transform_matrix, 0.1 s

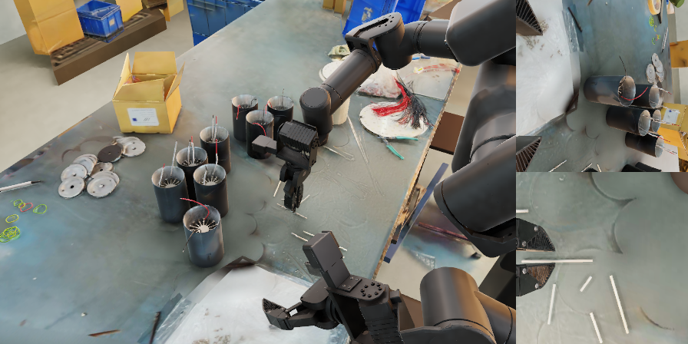R 393 -32 35, -1 0 -100, -8 -100 0, 15. L 260 316 210, 76 -26 -60, -31 -95 3, 108. Camera 91 702 881, 37 -64 -68, -87 -50 0
right matrix: 0.997 -0.079 -0.008 0.393 -0.079 -0.997 0.004 -0.032 -0.008 -0.003 -1.000 0.035; gripper: 0.015
left matrix: 0.574 -0.307 0.759 0.260 -0.161 -0.951 -0.262 0.316 0.803 0.028 -0.596 0.210; gripper: 0.108

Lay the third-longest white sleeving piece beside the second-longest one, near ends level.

right matrix: 0.997 -0.078 -0.008 0.394 -0.078 -0.997 -0.001 -0.032 -0.008 0.001 -1.000 0.032; gripper: 0.016
